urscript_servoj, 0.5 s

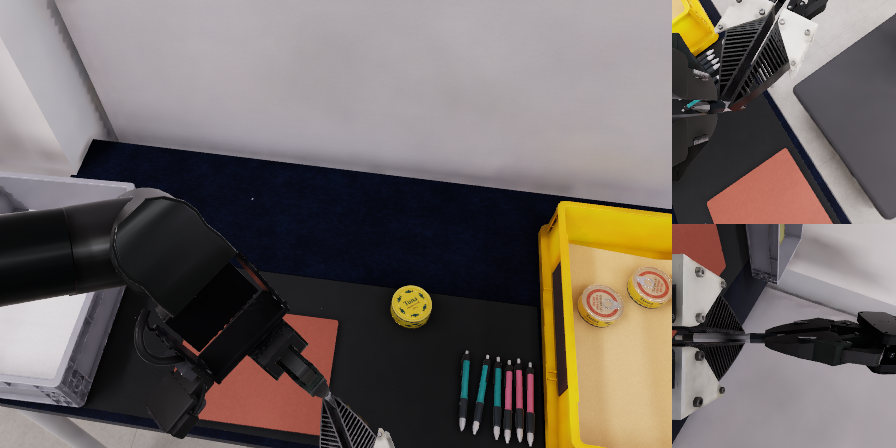R joints 3 -33 61 -88 5 -23 -38, 396 23 217, 86 51 -1, 48 -81 34, 10. L joints -90 36 -106 -93 -53 -53 -20, 407 49 264, -2 -38 -92, 57 75 -32, 12. Camera 167 -16 1001, 54 9 -83, 16 -99 0
servoj([0.0494, -0.5714, 1.0724, -1.5352, 0.0897, -0.3947, -0.6564]) # right
rq_move(225) # right
servoj([-1.5793, 0.6263, -1.8472, -1.6163, -0.9256, -0.9242, -0.3547]) # left
rq_move(218) # left

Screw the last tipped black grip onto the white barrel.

servoj([0.0483, -0.5717, 1.0724, -1.5305, 0.0898, -0.3992, -0.6558]) # right
rq_move(255) # right
servoj([-1.5863, 0.6215, -1.8493, -1.6202, -1.0206, -0.9427, -0.2638]) # left
rq_move(255) # left
